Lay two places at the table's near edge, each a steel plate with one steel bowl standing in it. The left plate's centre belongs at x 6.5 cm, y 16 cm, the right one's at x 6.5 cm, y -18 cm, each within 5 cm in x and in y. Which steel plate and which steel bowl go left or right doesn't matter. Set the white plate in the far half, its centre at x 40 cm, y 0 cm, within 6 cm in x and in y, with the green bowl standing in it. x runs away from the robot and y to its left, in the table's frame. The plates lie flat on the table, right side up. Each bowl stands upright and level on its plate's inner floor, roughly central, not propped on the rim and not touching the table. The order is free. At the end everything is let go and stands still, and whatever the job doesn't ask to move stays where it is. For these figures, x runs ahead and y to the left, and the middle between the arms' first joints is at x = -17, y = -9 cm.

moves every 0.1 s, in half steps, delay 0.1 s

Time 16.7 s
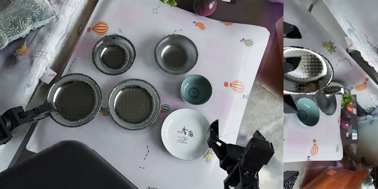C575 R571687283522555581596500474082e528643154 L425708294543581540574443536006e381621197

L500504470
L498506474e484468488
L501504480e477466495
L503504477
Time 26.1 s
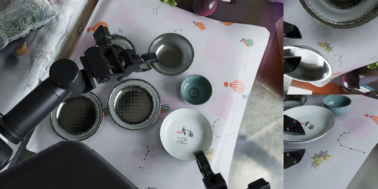C575 R548712258488574566531566431003e541632140 L511708337565569531562428530007e410648258

R497422533504506499497 L462488475
R492428542504508499497 L458490478
R491426550506508499497e506512511 L458492476
R491448536506504501497e517504506 L474494486
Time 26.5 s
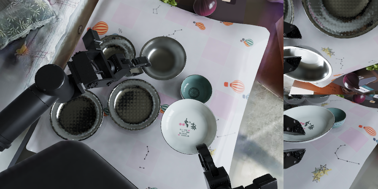C575 R547699263492575566528565430003e539633140 L504705332565569531563428530007e402647253

R488456540504502499497 L467494482
R485454551502504500497 L454488474
R485452551506504501497 L461494479
R487460550504504501497 L460492477
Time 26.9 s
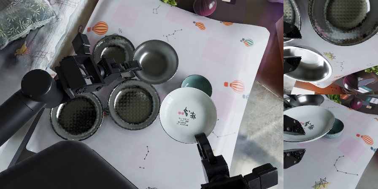C575 R545691270494574567527566429003e540636144 L496703328564570531563428530007e395645248

R484464557502506502497e514530542 L449486471
R480458572506506501497e518534554 L436490465
R476462572504504499497 L438492462
R476470574504504501497 L440492460
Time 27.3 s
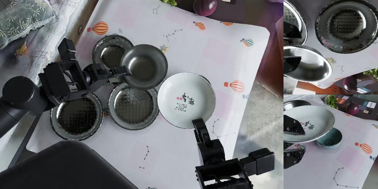C575 R542686281497575566524565428003e541642153 L487701322565569531562428530007e386640242

R477474576504506501497 L438494462
R478482572504506499497e514528569 L438494460e461466453
R474484574504506501497e526522569 L436494463e463464453
R476494572 L438494462
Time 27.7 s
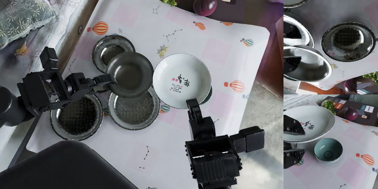C575 R538683294500574567520566428003e539649167 L475699314565569531562428530007e377633234

R474496574502504502497 L436496463
R478500572502506502497 L438498460
R478504572502506502497e512510569 L436498461
R480512570502506500497e524506567 L436498461
